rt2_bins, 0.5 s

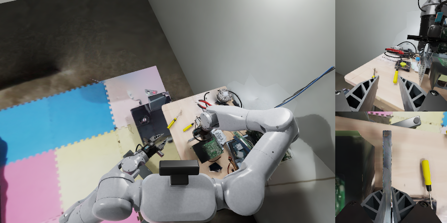R 329 -166 101, -5 11 -99, 89 45 0, 4. L 308 35 142, 69 -69 -22, -70 -71 6, 31. Camera -20 43 1268, 40 -2 -92, -2 -100 2

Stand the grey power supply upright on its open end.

0 128 128 128 128 128 128 255 105 91 104 117 109 92 161
